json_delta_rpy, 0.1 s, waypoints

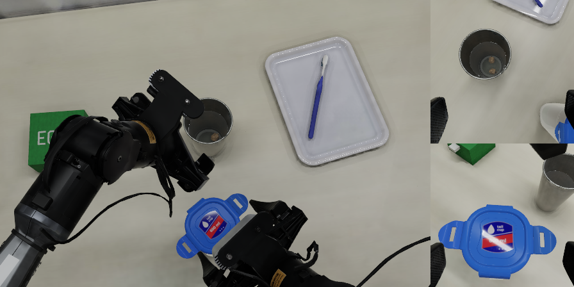R 175 -18 223, 57 42 -71, 60 -80 1, 98. L 318 38 250, 30 -37 -88, -79 -61 -1, 99. Camera 90 17 914, 31 -4 -95, -13 -99 0

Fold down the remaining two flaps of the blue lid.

{"right": {"position": {"x": 2.7, "y": 8.9, "z": 6.7}, "rotation": {"roll": 1.2, "pitch": -0.3, "yaw": -0.3}, "grip": 1.00}, "left": {"position": {"x": 3.5, "y": 2.5, "z": -3.9}, "rotation": {"roll": 1.5, "pitch": 1.9, "yaw": -0.5}, "grip": 1.00}}
